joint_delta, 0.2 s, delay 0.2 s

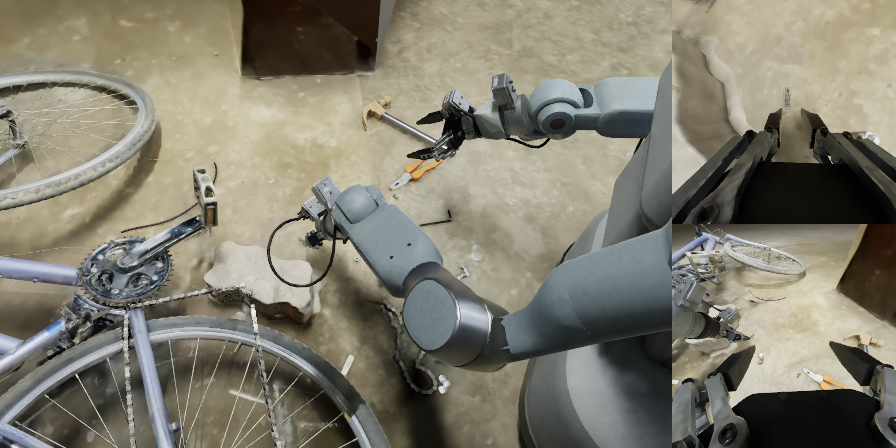R joints -91 67 22 116 21 -25 9, 429 -208 247, 83 12 -55, 14 -99 0, 101. L joints 26 -80 39 -50 -61 33 -21, 576 -1 38, 45 -16 -88, -39 -92 -3, 25. Camera 247 559 1052, 24 -51 -83, -90 -43 0

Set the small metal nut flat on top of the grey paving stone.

L487577566343416589461501
